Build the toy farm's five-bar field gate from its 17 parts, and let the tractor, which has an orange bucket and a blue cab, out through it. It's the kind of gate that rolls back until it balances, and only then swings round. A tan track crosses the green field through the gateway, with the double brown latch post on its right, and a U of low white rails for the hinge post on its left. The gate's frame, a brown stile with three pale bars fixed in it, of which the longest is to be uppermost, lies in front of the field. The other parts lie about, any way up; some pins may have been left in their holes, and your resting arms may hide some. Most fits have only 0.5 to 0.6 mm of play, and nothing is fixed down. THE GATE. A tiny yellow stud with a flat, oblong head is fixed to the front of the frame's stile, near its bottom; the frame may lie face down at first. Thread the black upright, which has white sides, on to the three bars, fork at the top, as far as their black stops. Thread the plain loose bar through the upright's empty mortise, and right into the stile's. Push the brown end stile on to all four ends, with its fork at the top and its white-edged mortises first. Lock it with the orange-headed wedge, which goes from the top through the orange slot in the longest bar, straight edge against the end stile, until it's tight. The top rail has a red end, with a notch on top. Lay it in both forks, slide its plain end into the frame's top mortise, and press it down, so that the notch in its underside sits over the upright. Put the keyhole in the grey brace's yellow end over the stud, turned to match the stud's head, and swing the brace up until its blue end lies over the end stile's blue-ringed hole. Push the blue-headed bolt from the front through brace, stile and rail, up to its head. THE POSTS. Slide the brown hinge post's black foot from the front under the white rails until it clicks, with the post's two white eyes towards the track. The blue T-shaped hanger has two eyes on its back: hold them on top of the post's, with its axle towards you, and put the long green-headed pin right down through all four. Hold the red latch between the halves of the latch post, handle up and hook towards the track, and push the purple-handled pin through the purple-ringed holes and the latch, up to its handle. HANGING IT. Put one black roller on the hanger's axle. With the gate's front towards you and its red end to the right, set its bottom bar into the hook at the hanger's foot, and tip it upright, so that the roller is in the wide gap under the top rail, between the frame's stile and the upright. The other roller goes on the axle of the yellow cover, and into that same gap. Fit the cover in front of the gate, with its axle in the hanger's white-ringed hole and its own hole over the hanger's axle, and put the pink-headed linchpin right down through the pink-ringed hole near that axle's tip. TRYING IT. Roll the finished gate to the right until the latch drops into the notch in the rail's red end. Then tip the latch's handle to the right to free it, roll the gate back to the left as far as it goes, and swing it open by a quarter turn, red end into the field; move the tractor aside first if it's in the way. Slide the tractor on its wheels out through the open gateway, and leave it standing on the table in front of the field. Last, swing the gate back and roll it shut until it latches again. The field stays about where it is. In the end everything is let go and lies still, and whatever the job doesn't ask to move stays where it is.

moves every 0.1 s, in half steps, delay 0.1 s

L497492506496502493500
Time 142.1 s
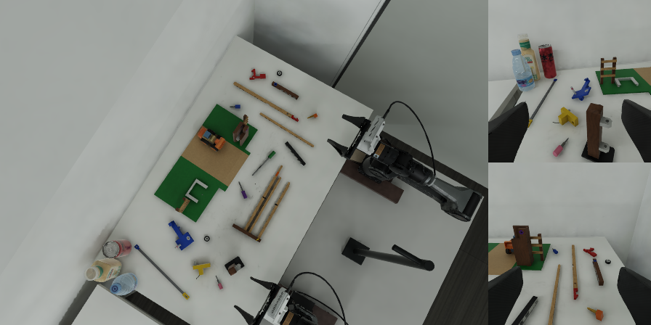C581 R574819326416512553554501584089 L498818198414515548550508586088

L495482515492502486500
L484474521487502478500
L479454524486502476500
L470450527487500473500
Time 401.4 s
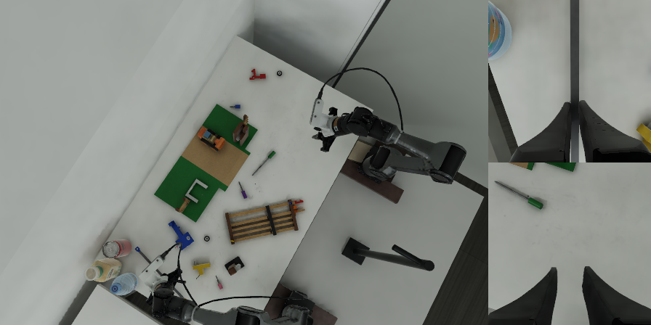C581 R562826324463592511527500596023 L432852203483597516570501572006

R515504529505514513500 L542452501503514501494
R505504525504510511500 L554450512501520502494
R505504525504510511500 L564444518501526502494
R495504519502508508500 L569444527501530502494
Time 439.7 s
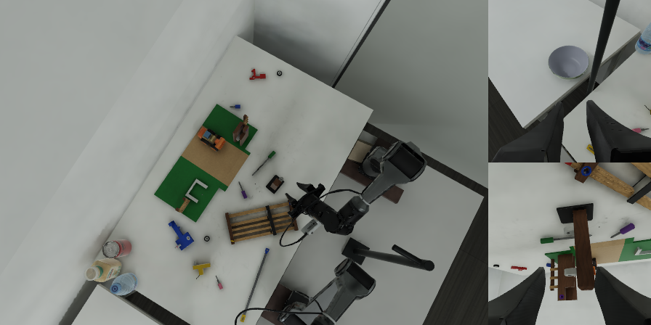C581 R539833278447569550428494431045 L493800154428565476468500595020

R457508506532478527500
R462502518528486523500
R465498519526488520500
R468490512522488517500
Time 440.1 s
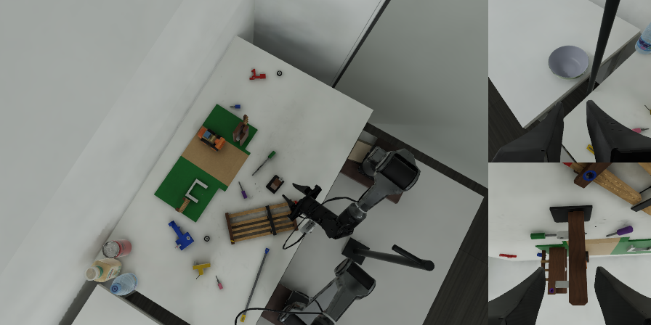C581 R537838278439559553432497426045 L493800154428565476468500595020

R465486511518488515500
R464482510514486512500
R462482511514486512500
R463486508513486511500
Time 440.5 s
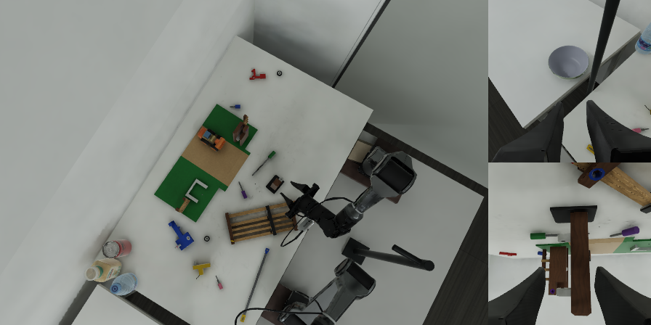C581 R535841280438556556432498427045 L493800154428565476468500595020

R461488504513484511500
R463488503512484509500
R468484500512484509500
R471480498512486509500
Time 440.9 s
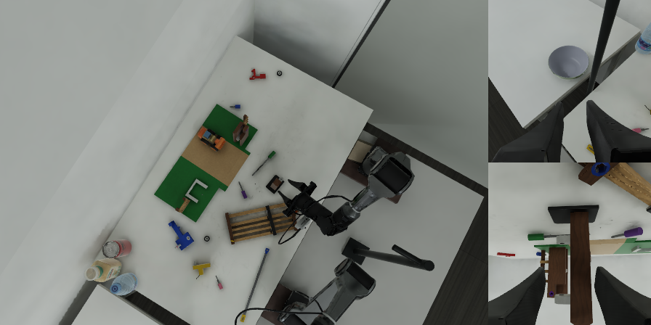C581 R533842282438556555432498427045 L493800154428565476468500595020

R473478497513486511500
R475478496513486511500
R475476496513486511500
R475476496512486509500
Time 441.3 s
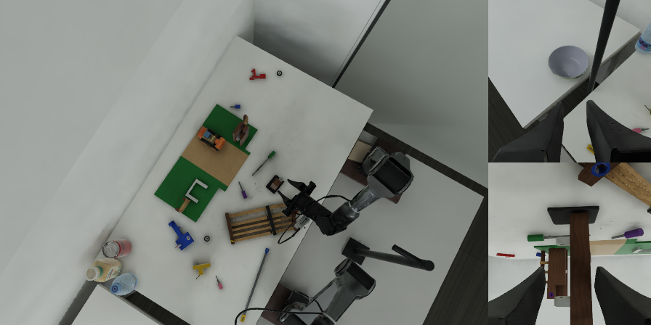C581 R533843282438556555432498427045 L493800154428565476468500595020

R477478497512486509500
R483482498510490508500
R486486499506492506500
R491490501505496504500
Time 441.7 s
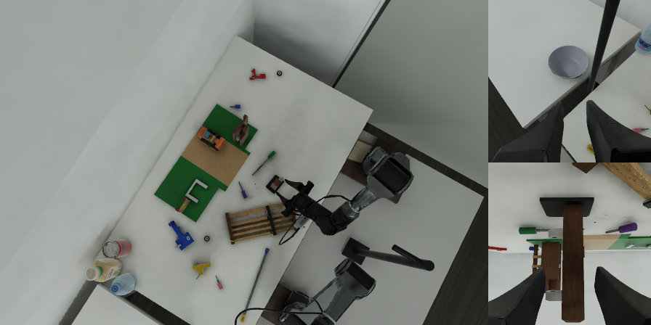C581 R531841281434552554436498423045 L493800154428565476468500595020

R496492500
R498496501
hold
hold
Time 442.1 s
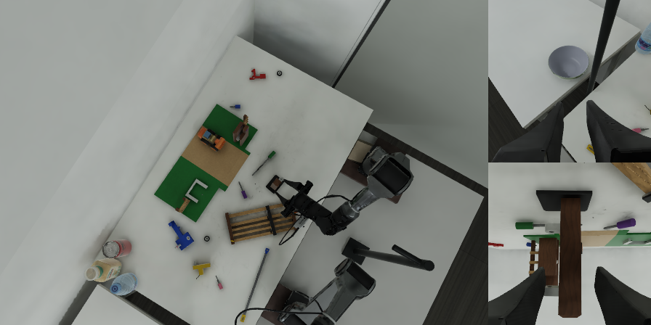C581 R530840281432550554437499422045 L493800154428565476468500595020

hold
R493508504
R486518511501500502500
R487516510
R488520507
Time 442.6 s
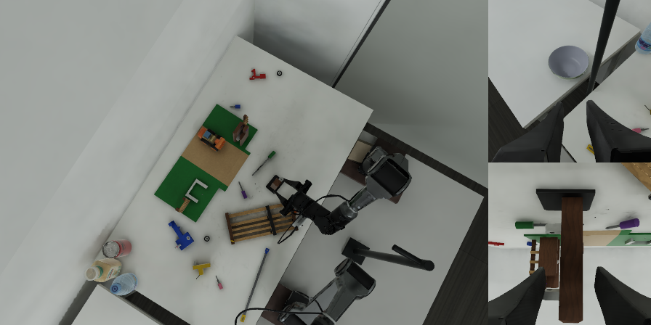C581 R529841283432549555437500423045 L493800154428565476468500595020

R489520504
R489522504
R490518503499498498500
R490518503
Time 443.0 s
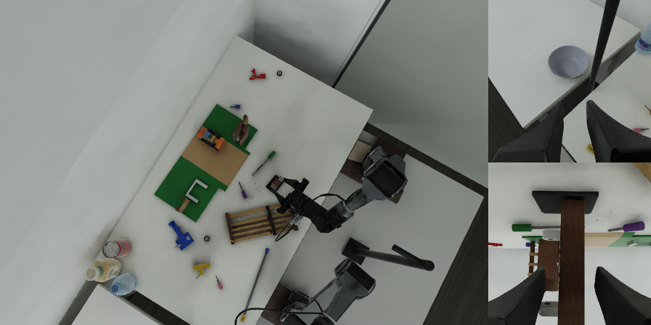C581 R527843284432548555437500423045 L493800154428565476468500595020

R491518505
R491518505
R493516504
R496512500
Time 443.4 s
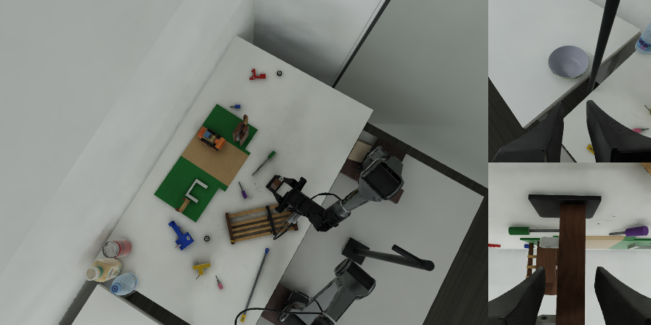C581 R525845285432548556437501422045 L493800154428565476468500595020

R499508498
R501506497
R501506497
R501504497496500498460
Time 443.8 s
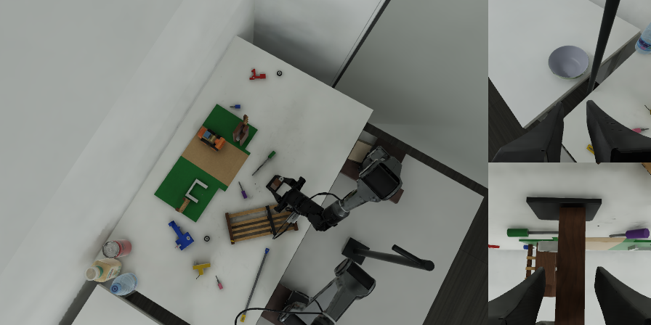C581 R525846286432548555437501422045 L493800154428565476468500595020

R502504499497500499460
R502502499497500499470
R502502499497500499480
R502502499499500498480
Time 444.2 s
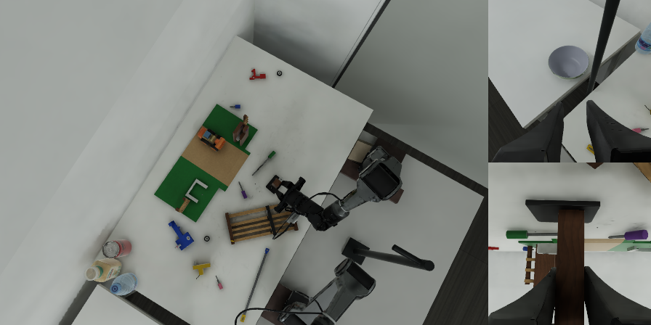C581 R525847285432548555437500422022 L493800154428565476468500595020

R502502499499500498480
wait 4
R502476503
R503452505502502499490
R481426495
R457408486503500501490
R433418477502498503490
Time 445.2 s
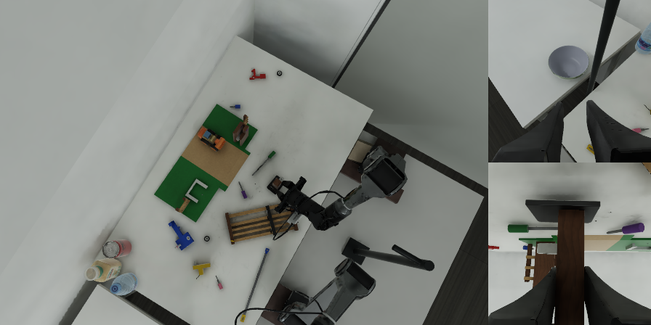C581 R524842284433552553438500422022 L493800154428565476468500595020

R422438474504494502490
R417454473503494501490
R434470479503494501490
R431474478501492502490
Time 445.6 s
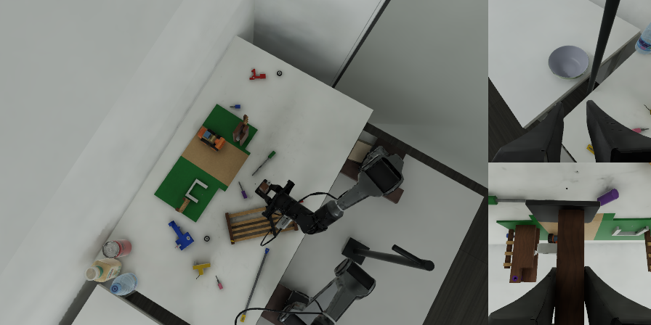C581 R513834280433552552439500421022 L493800154428565476468500595020

R422474474502492503490
R407472469500490504490
R426472474501490506490
R424472477500490507490
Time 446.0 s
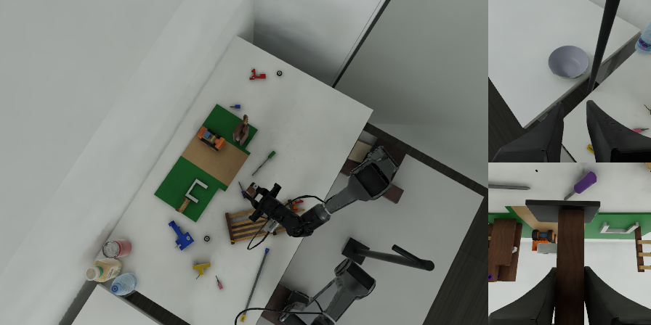C581 R502833277433553551440502420022 L493800154428565476468500595020

R417470477500490507490
R402468476501488509490
R422468478501488509490
R423470480499490510490
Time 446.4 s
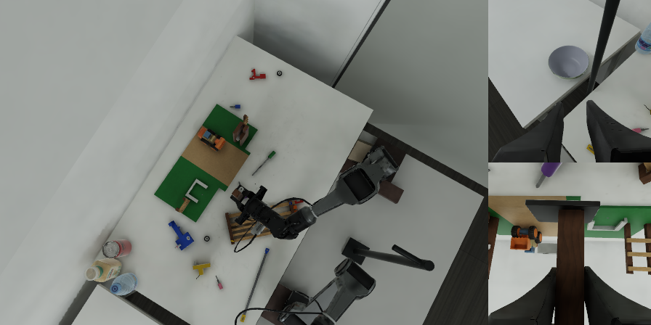C581 R490834275432553550442502418022 L493800154428565476468500595020

R415470478499490510490
R402470476498488513490
R422466481500490512490
R432470482498490513490
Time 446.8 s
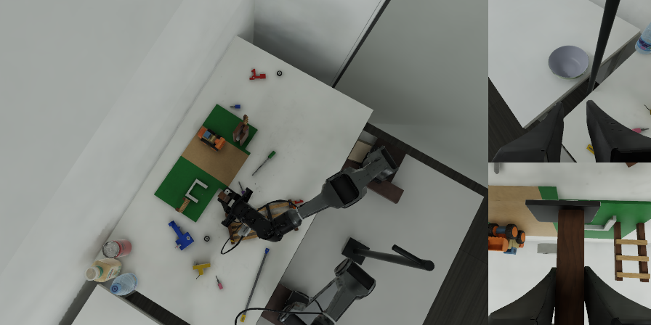C581 R479837273431553549443503418022 L493800154428565476468500595020

R438472481498490513490
R439470483498490513490
R444466484498490513490
R454458485497490515490
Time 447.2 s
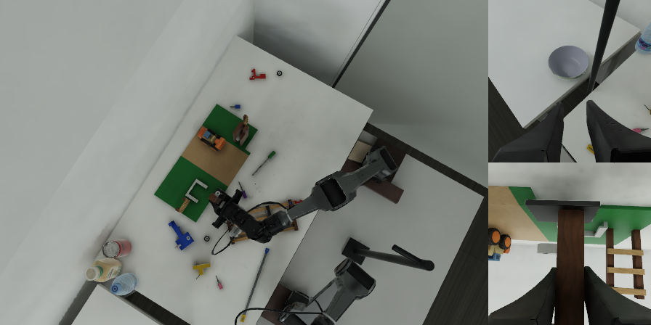C581 R472843272431554549444504417022 L493800154428565476468500595020

R464454486497492515490
R471454487496492516490
R473452486496492516490
R476458486496492516490
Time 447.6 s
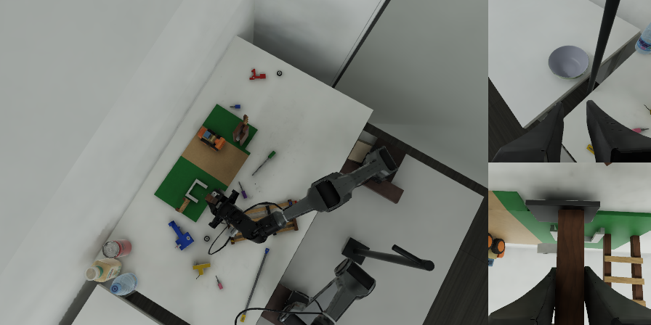C581 R469845272431554549444505417022 L493800154428565476468500595020

R473464486496492516490
R475468485497490515490
R476468486497490515490
R477468485498490513490
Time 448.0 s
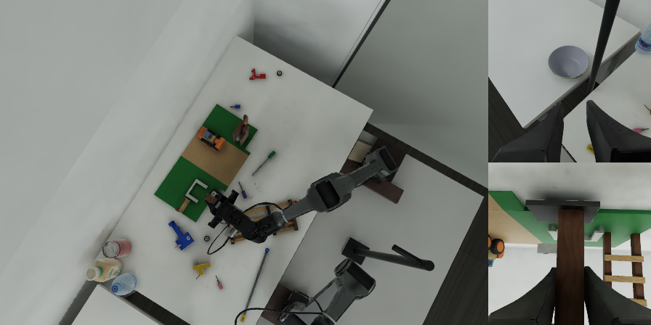C581 R468845272430552549444503417022 L493800154428565476468500595020

R480468486497490511490
R480468486497490511490
R480466486499490510490
R482466485499490510490
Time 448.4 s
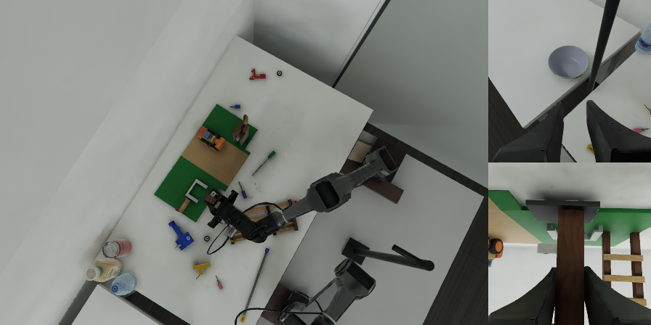C581 R468845272430552549444502417022 L493800154428565476468500595020

R486468488498492508490
R489470490498494508490
R492472495500498507490
R496474500
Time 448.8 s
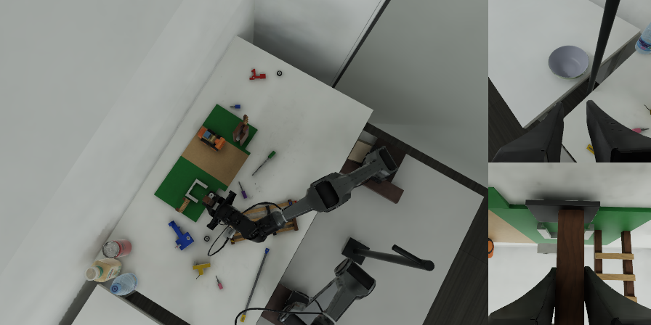C581 R466845270427551546447501415022 L493800154428565476468500595020

R497476499
R500480500
R500486500
R500492500
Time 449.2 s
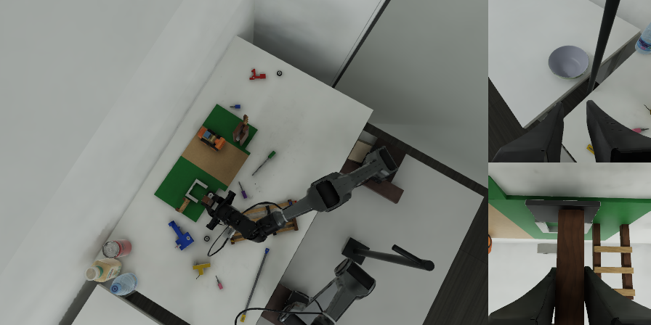C581 R466843270426550545448500415022 L493800154428565476468500595020

hold
hold
hold
hold
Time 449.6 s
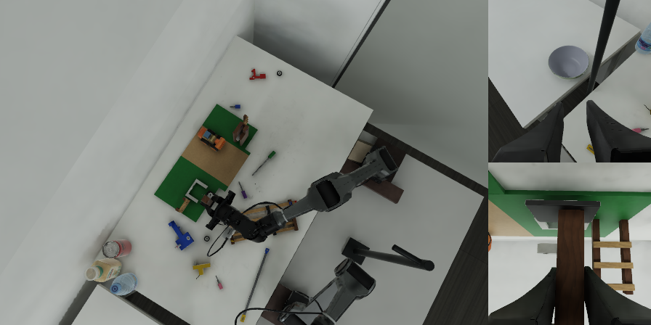C581 R466842270426549546447499415022 L493800154428565476468500595020

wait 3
R500506500
R499508503
R499512503
R499514503
R498516504
